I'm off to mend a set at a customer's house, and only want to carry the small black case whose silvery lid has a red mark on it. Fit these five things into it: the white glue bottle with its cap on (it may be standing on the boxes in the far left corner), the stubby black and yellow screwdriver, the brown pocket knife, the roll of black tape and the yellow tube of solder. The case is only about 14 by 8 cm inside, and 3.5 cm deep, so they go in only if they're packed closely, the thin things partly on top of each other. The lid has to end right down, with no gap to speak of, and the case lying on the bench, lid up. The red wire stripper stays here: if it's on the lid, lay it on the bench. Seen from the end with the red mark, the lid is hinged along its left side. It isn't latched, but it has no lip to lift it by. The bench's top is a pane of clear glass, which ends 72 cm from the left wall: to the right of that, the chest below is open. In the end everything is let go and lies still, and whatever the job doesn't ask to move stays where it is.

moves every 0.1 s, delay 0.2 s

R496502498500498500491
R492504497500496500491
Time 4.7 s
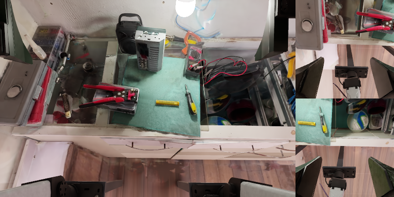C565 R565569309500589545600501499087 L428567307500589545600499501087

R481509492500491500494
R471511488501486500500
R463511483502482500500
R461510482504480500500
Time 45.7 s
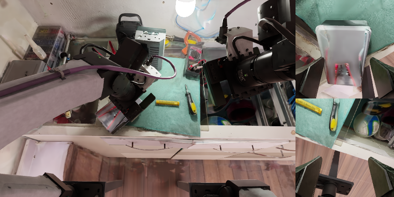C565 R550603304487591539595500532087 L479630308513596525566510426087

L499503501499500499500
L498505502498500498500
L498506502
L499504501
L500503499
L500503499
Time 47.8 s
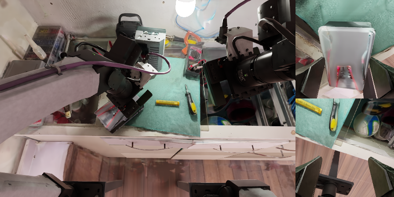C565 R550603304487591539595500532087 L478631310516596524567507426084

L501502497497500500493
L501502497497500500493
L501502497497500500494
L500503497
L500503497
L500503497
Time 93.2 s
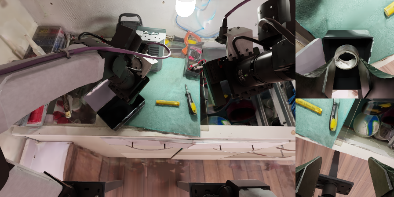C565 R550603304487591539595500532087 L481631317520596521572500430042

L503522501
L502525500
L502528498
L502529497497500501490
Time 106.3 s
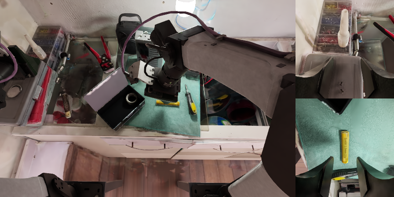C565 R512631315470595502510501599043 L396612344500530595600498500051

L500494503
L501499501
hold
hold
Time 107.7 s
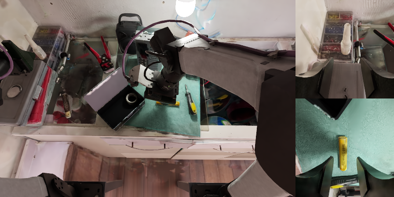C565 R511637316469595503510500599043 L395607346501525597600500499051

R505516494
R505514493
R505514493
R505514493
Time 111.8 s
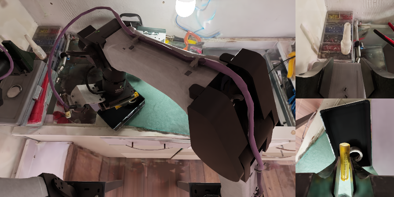C565 R476625306476595482443502582017 L395607346500525597600500500051

R482501494500487501490
R486501495500490501490
R488500497501492501490
R490498499501494502490
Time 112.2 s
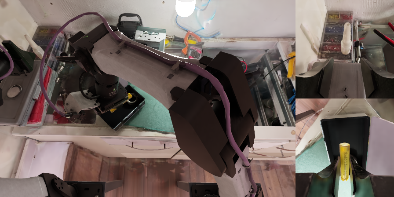C565 R471627304479595478433502574017 L395607346500525597600500500051

R490498500501495502490
R491500501501496502490
R491503501501496502490
R491503501501496502490
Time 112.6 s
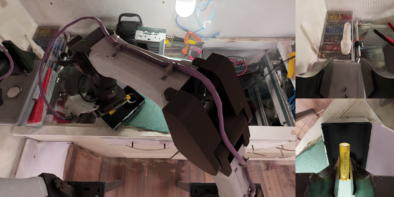C565 R471629304480595477431503572017 L395607346500525597600500500051

R491503501502497503490
R491502501502497502490
R492501500501497502490
R492499500501497502490
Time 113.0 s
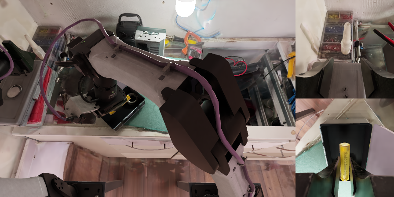C565 R471630304480595477430503572017 L395608346500525597600500500051

R492499501501497502490
R492499501501497502490
R492498501501498502490
R493497502502499502490
R494495503502499503490
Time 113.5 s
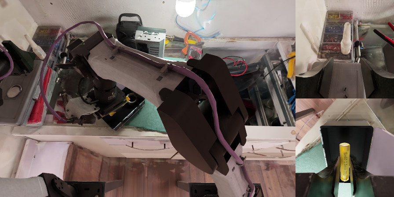C565 R470631303481595476429504571017 L395608346500525597600500500051

R496495504
R498495503
R499496502
R500497502
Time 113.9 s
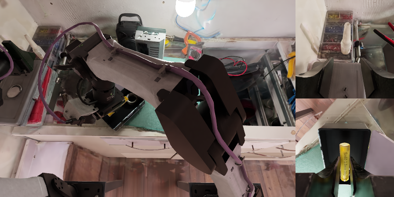C565 R469631303480595477428502570017 L395608346500525597600500500051

R500497501
R501497501
R501497501
R500497501
R500497500
R500497500
R500498500
R500498500
R500498500
R500498500
R500498500
R500498500
R500498500
R499498498
R498498496500501500490
R498498494
R497498493
R498498493
R499498494
R500498495
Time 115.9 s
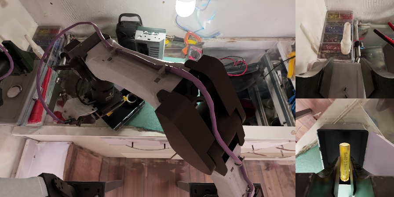C565 R468631303479595477428501569017 L395608346500525597600500500051

R501498496
R501499496
R501499496
R501499496
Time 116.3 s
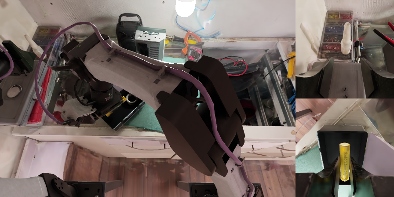C565 R467630303479595478428501569017 L395608346500525597600500500051

R502501496
R502502497
R502504498
R501503499
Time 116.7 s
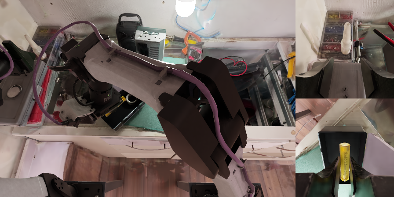C565 R467629302478595478429500570017 L395608346500525597600500500051

R501503499
R501502500
hold
hold
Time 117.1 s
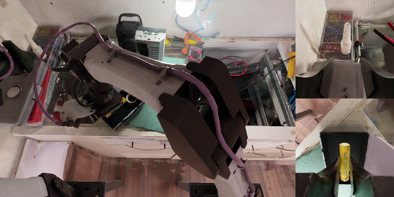C565 R468630302479595478429501570017 L395608346500525597600500500051

R500504500
R500506500
R499509499
R499510498
R498509499
R498510499
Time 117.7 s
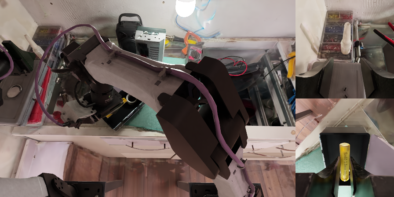C565 R468631301479595478429501570017 L395608346500525597600500500051

R498510500
R499511500
R499511499
R498512498
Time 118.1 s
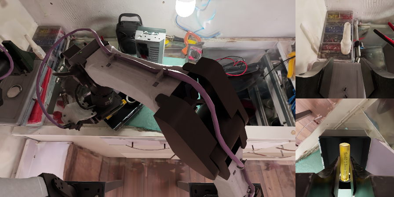C565 R467633301479595478429500570017 L395608346500525597600500500051

R498512497
R498512498
R498513499
R499513500
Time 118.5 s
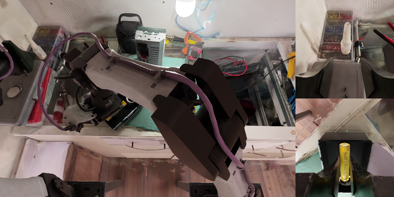C565 R467634300478595478429500570017 L395608346500525597600500500051

R500514500
R500516500
R501516500
R502517500
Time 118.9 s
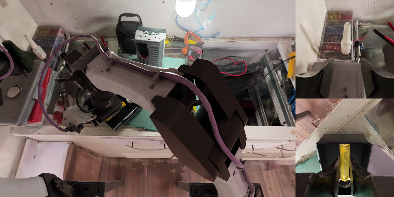C565 R466636300478595478429499570017 L395608346500525597600500500051

R502518501
R502517501
R503514502
R503513502499501498514
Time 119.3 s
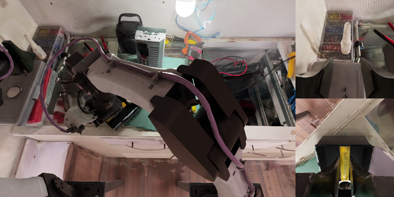C565 R466637300477595479429499570017 L395608346500525597600500500051

R503513501498501497508
R503513501498501497506
R503513501498501497500
R503513501498501497500
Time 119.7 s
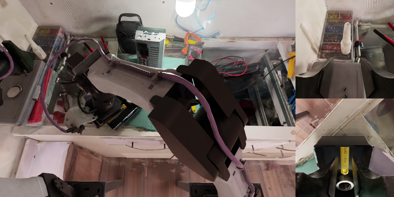C565 R466638301477595479429498570026 L395608346500525597600500500051

R503512501498501497500
R502510501
R501505501
hold
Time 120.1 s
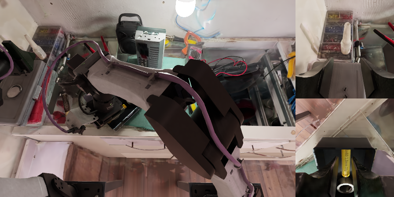C565 R467640300479595478429501570025 L395608346500525597600500500051

R499498502
R499497502
R499498502
R499497502
R500498501
hold
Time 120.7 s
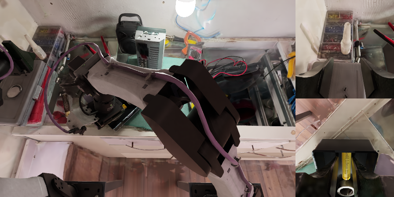C565 R467641300479595477429502570025 L395608346500525597600500500051

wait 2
R501495501 L500500505
R501491501 L500502511
R503480502 L499503521
R506471502 L498501530
R510461503 L497493537503500502500
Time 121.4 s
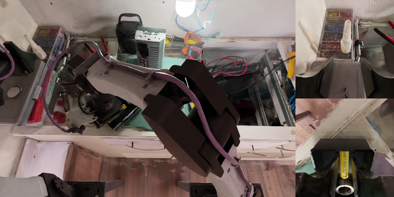C565 R466640301478595478429500570025 L395610346500527596600499500051

R513454503500502499500 L496488538504500503500
R519456502500506499500 L495487530505499503500
R523460500500509499500 L496487523505499502500
R527467501500515499500 L496487515504499502500
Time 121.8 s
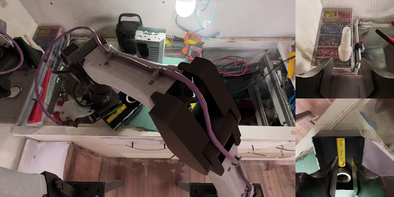C565 R466632303478595478430500572025 L395614355502529596600499499051

R529474503501520500500 L496484514505499502500
R532483502500524500522 L496482512505499502500
R533490502500526499522 L497484511505499502500
R528493506502527501514 L498484511505500502500
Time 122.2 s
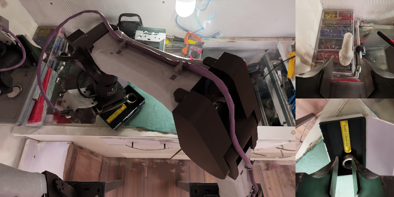C565 R473625304476595480441502581029 L395615357501530595600499499051

R525493509504528501500 L498484511505500502500
R525492510505528502500 L498486509505500502500
R524491512506528502500 L498490506503500501500
R525492512506528502500 L499496503
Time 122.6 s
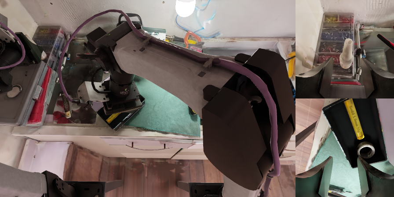C565 R482625304474595484465506593046 L395612358501528596600499499051

R525493513506529501500 L499498502
R526494512506529501500
R526494512506528501500
R526493512506528501500
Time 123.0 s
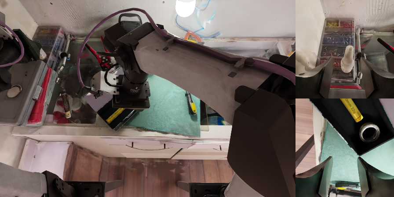C565 R490625306471595492492506599046 L394611360500526597600500500051

R526493513506528501500
R526494512506528501500
R527495511506529500500
R527494511506529500500
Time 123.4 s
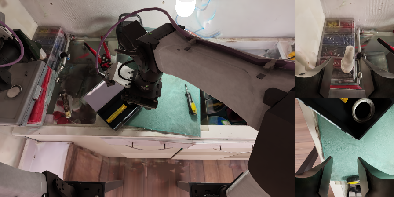C565 R498625308471596500519506598046 L394611360500526597600500500051

R527494512506529500500
R528494512507528500500
R529495511507528500500
R529495511506528500500
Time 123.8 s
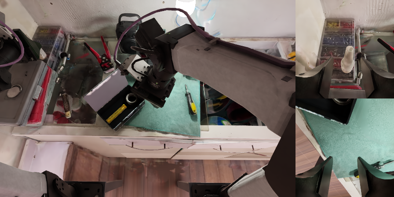C565 R506626310473596508545506589046 L394610360500526597600500500051

R528495511506528499500
R528496512506529499500
R529497511506528499500
R530496510507529499500
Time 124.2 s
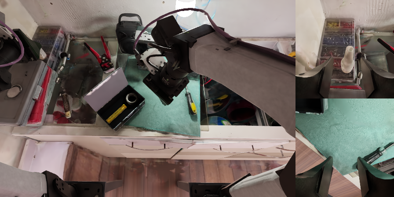C565 R514626312477596514568505573046 L394610360500526597600500500051

R530495511507529499500
R529495511507528499500
R529496511507528498500
R522496508506520498500
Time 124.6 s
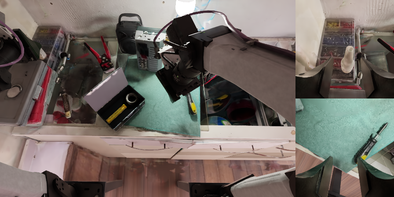C565 R523626314483597520585504552046 L394610360500526597600500500051

R520497507506518498500
R518497507506517498500
R520498507506517498500
R516497506506513498500
